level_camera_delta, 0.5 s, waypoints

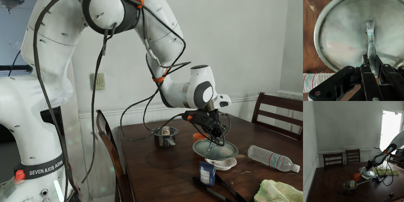R 271 350 748, 27 95 18, -56 0 83, 14. Camera 482, -1 21 98, 100 4 0

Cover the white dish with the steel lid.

R528536505499502501486
